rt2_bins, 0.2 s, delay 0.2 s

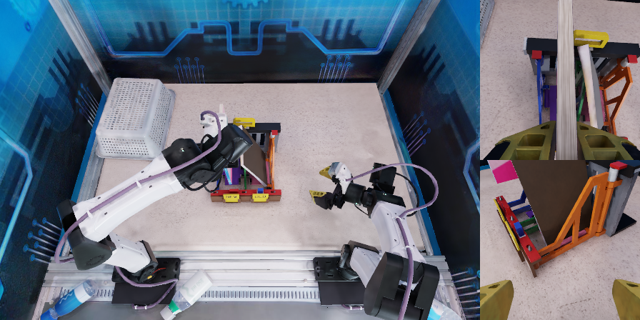R 228 -219 150, 48 79 -37, 85 -52 0, 69. L 264 67 303, 72 -7 -69, 0 -100 9, 10. Camera -151 12 970, 49 1 -87, 0 -100 -1

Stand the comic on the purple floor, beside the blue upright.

0 128 128 128 128 128 128 63 130 130 117 126 128 128 255
